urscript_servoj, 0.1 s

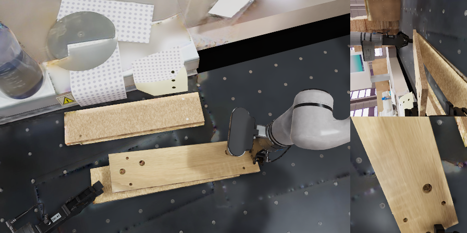R joints 48 63 -138 -105 -107 -72 177, 314 -238 22, 11 0 -99, 90 -42 11, 0. L joints -3 -109 63 62 80 97 19, 314 159 90, 41 -89 -18, 1 21 -98, 50. Camera 155 21 781, 38 -11 -92, -28 -96 0
servoj([0.8302, 1.1053, -2.4143, -1.8349, -1.8641, -1.2505, 3.0979]) # right
rq_move(255) # right
servoj([-0.0570, -1.8982, 1.1018, 1.0887, 1.3913, 1.6911, 0.3385]) # left
rq_move(48) # left

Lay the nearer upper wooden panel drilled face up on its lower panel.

servoj([0.8250, 1.1097, -2.4238, -1.8305, -1.8651, -1.2559, 3.1008]) # right
servoj([-0.0505, -1.9437, 1.1197, 1.1686, 1.4135, 1.6456, 0.2890]) # left
rq_move(105) # left
